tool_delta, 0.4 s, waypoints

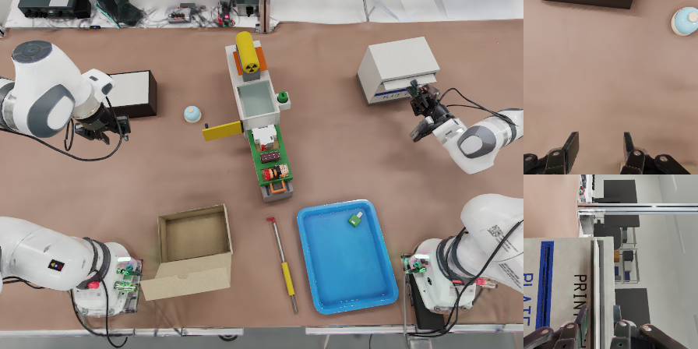R 512 900 664, -45 -2 89, 0 -100 -2, 26. L -431 801 415, 0 100 0, 97 0 22, 46. Camera 1053, -1 94 35, 100 1 0

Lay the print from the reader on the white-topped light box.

R498491512501498502499 L500500500
